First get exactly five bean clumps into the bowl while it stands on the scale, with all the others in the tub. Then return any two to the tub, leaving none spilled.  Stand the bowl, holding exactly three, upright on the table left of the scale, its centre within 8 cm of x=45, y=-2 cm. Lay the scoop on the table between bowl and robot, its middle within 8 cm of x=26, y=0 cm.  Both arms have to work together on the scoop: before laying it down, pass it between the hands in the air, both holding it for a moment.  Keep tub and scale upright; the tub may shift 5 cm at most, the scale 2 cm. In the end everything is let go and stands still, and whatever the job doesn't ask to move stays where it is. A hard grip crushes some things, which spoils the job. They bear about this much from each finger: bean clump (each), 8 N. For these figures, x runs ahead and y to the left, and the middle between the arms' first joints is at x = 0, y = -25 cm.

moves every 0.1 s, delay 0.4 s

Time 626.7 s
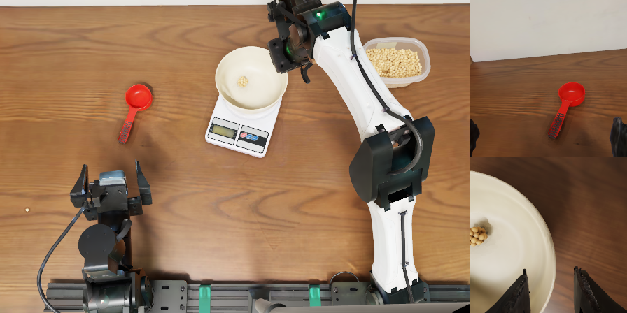C572 R524689368489594533594499534027 L435679304482513598597517515090

R548492502501505499500
R548493501500505499500
R548493501500505499500
R548494501500505499500
R547495501499504499500
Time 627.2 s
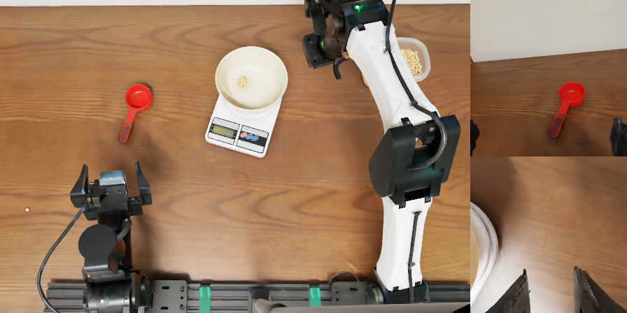C572 R544690370495595532597497525027 L435679304482513598597517515090

R548497501499504499500
R548498504500504498500
R547502505499505498500
R541513506498504499500
R535523507497503499500
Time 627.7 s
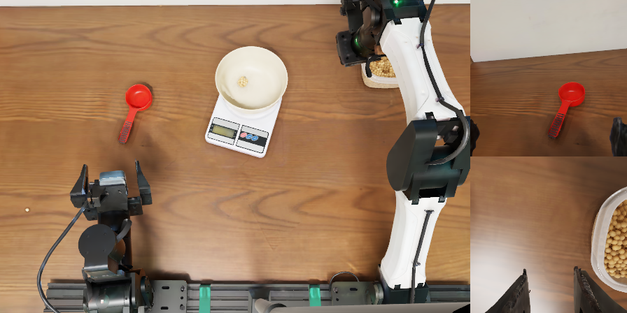C572 R563691371500596530598495517027 L435679304482513598597517515090

R529528506497502499500
R524525507498502499500
R519516507
R514515506
R511514507
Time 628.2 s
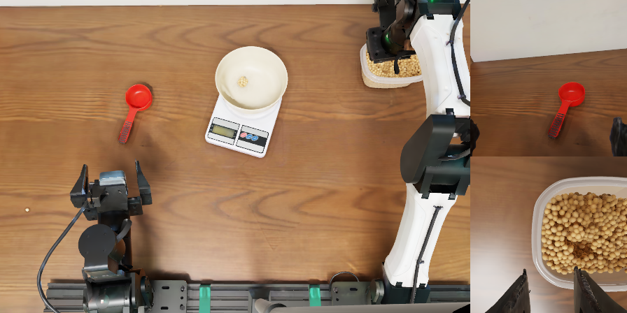C572 R578692372503596528599494510027 L435679304482513598597517515090

R510515506
R509517503
R509519502
R509521500
R510523499
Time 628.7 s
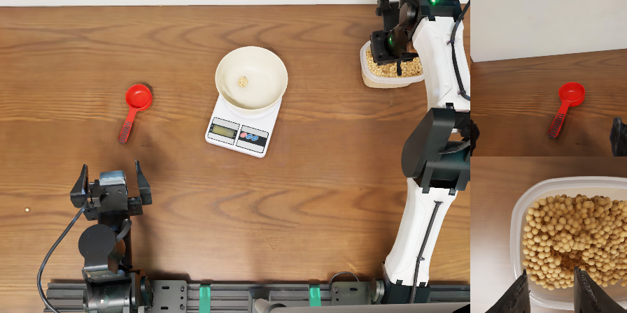C572 R582697375504596528599493510027 L435679304482513598597517515090

R510522497497501500500
R509520496496501500500
R509518496496501500500
R508517496497501500500
R508514496
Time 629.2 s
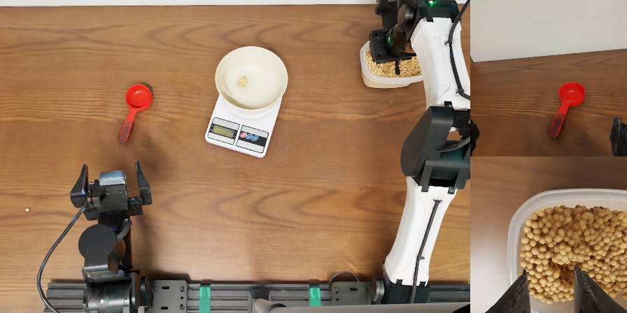C572 R582699377504595530599493510027 L435679304482513598597517515090

R508513496
R507511496
R505508498
R502506499
R500504500
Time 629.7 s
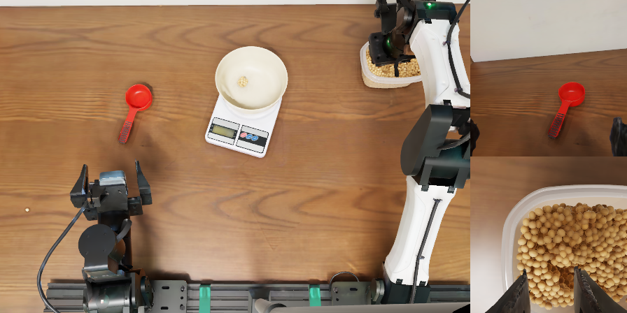C572 R583701376504596529599493509027 L435679304482513598597517515090

hold
hold
hold
R503500499
R505500499
